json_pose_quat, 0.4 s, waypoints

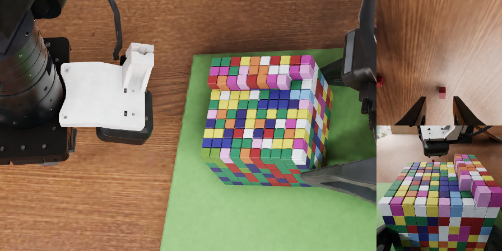R 326 10 28, -2 99 -14, 100 2 0, 81. L 305 251 31, -5 30 -95, -97 -22 -2, 25. Camera 25 -203 698, 37 41 -83, 18 -91 -37
{"right": {"position": [0.326, 0.010, 0.028], "rotation": [0.471, -0.527, -0.539, -0.459], "gripper": 0.081}, "left": {"position": [0.305, 0.251, 0.031], "rotation": [0.102, -0.774, 0.615, 0.112], "gripper": 0.025}}

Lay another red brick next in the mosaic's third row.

{"right": {"gripper": 0.078}, "left": {"position": [0.304, 0.252, 0.017], "rotation": [0.099, -0.771, 0.618, 0.121]}}
